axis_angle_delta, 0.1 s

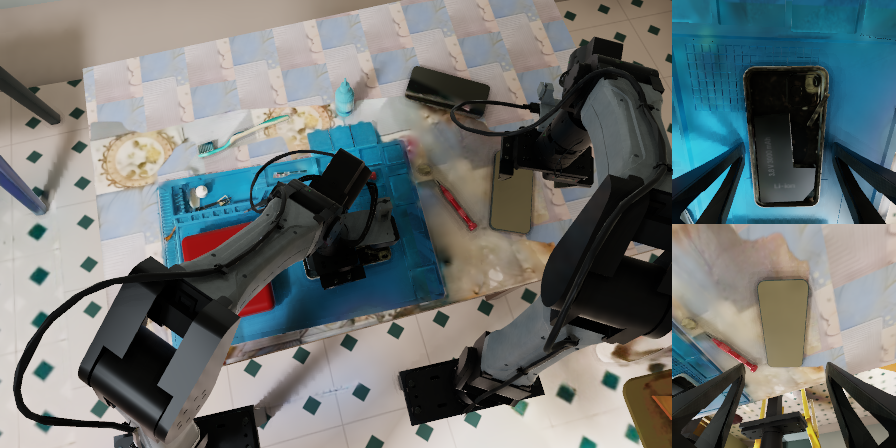R 285 -383 84, -1 1 -100, -37 -93 0, 86. L 249 -70 15, 0 -23 -97, -100 -3 1, 91. Camera 48 -16 798, 30 -6 -95, -21 -98 0

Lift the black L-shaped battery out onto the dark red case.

right position: 0.0 0.0 -0.2; rotation: 0.94 -0.33 0.03 0.3; gripper: 8.6
left gripper: 9.0
